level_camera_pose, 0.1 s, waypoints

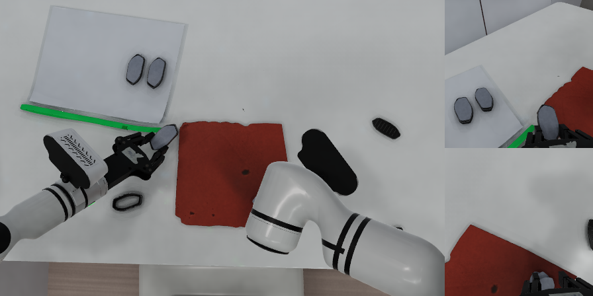R -4 790 -24, 0 100 1, 58 0 -82, 31. L -240 780 78, 47 74 48, 72 -1 -69, 30. Camera 843, -14 99 9, 99 14 0
R499697244500600501558500418031 L440695269547574548572499431030

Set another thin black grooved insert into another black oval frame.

R505697240500600501558501418032 L430693283543574552578500437019
